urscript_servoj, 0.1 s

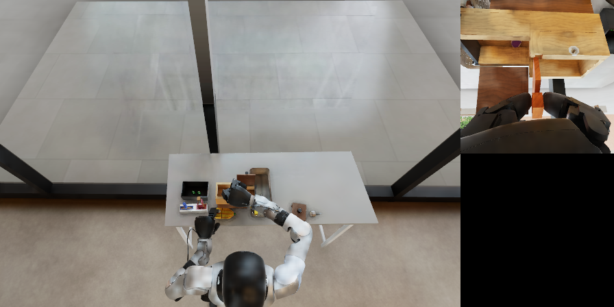R joints -68 -36 73 9 -69 1 -21, 375 40 179, 76 11 -64, -12 99 3, 11, tips -18 90 121, -16 108 113, -53 60 56. L joints 8 33 -36 -19 37 28 41, 280 111 57, 62 -38 -68, 74 0 67, 50, tips 5 53 129, 5 111 133, 42 40 59. Camera -97 22 1204, 53 4 -85, 5 -100 -1
servoj([-1.1947, -0.6307, 1.2746, 0.1547, -1.2089, 0.0127, -0.3742]) # right
rq_move(227) # right
set_thumb([-0.018, 0.090, 0.121]) # right
set_index([-0.016, 0.108, 0.113]) # right
set_middle([-0.053, 0.060, 0.056]) # right
servoj([0.1477, 0.5808, -0.6303, -0.3325, 0.6463, 0.4971, 0.7152]) # left
rq_move(121) # left
set_thumb([0.005, 0.053, 0.129]) # left
set_index([0.005, 0.111, 0.133]) # left
set_middle([0.042, 0.040, 0.059]) # left

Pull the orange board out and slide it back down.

servoj([-1.1872, -0.6308, 1.2762, 0.1560, -1.2160, 0.0169, -0.3779]) # right
rq_move(255) # right
set_thumb([-0.018, 0.091, 0.121]) # right
set_index([-0.016, 0.109, 0.113]) # right
rq_move(103) # left
set_thumb([0.004, 0.054, 0.129]) # left
set_index([0.005, 0.110, 0.133]) # left
set_middle([0.042, 0.040, 0.058]) # left
